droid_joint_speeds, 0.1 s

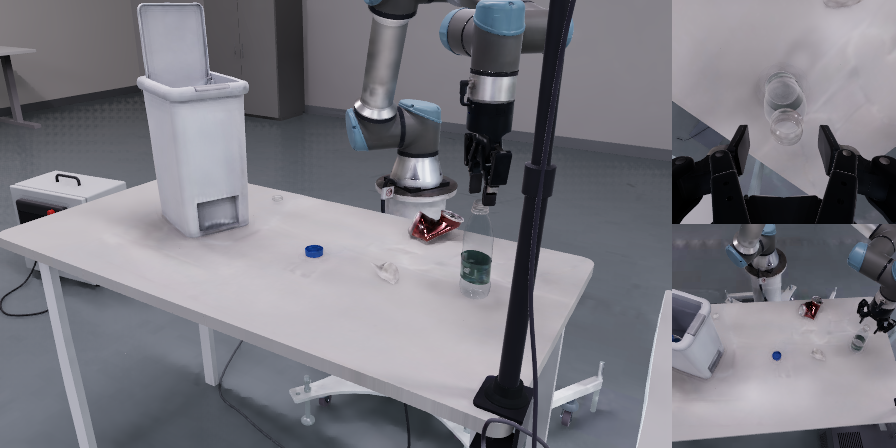R joints 165 -114 -80 -76 90 94, 304 591 194, -1 0 -100, -34 -94 1, 60. Camera 993 1314 536, -45 -81 -38, -87 48 0

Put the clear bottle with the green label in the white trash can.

[0.00, -0.02, -0.05, 0.06, 0.00, 0.00, 0.31]
